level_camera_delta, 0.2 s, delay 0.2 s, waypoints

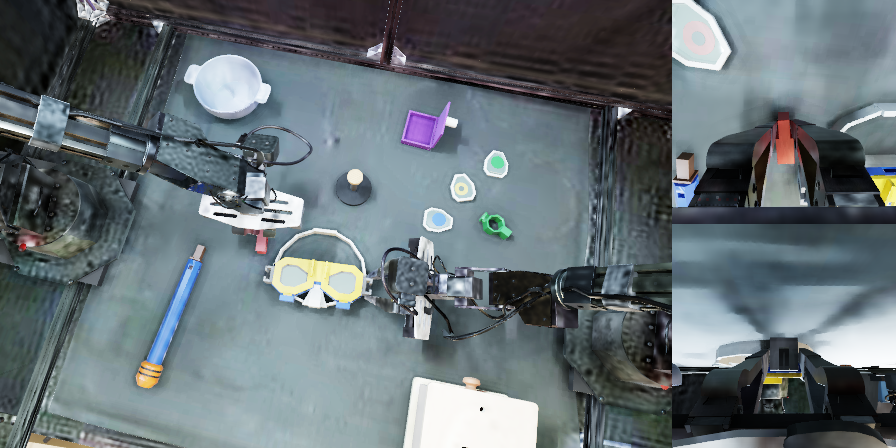R 65 706 88, -81 58 10, -12 0 -99, 26. L -119 705 185, 3 100 -1, 99 -3 -12, 9. Camera 727, 1 96 27, 100 -1 0

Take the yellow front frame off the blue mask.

R500500500500501501474 L493508500501501502491
